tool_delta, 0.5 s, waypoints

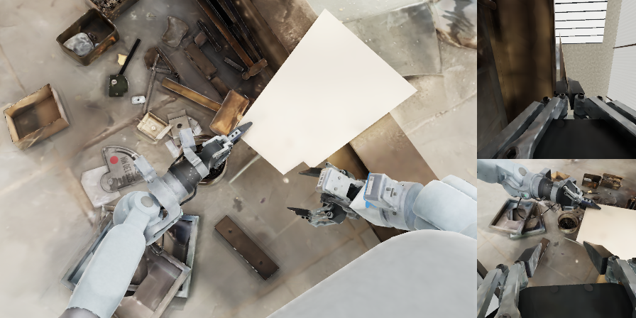R 111 911 212, -66 70 27, 33 -5 94, 71. L 21 968 366, 76 0 65, 0 -100 0, 3. Camera 1201, 0 96 29, 100 0 0

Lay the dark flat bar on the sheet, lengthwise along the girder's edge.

R487447537504487527502 L491490486500482500497
